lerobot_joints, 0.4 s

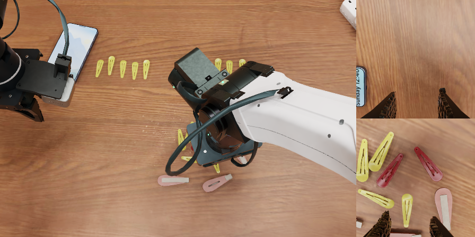R joints 41 100 60 -43 3 22, 259 -38 44, 16 7 -98, 36 -93 -1, 36. L joints 9 100 74 -66 9 105, 300 268 98, -3 -16 -99, -99 12 1, 36. Camera -6 -24 699, 44 8 -90, 7 -100 -6
{"right_j1.pos": 41.2, "right_j2.pos": 100.3, "right_j3.pos": 60.3, "right_j4.pos": -42.9, "right_j5.pos": 2.9, "right_j6.pos": 21.5, "right_grip.pos": 37, "left_j1.pos": 9.3, "left_j2.pos": 100.2, "left_j3.pos": 73.5, "left_j4.pos": -65.7, "left_j5.pos": 9.1, "left_j6.pos": 104.9, "left_grip.pos": 38}

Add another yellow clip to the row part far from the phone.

{"right_j1.pos": 43.1, "right_j2.pos": 99.1, "right_j3.pos": 58.1, "right_j4.pos": -40.7, "right_j5.pos": 4.1, "right_j6.pos": 28.6, "right_grip.pos": 38, "left_j1.pos": 9.3, "left_j2.pos": 100.2, "left_j3.pos": 73.5, "left_j4.pos": -65.7, "left_j5.pos": 9.1, "left_j6.pos": 104.9, "left_grip.pos": 38}
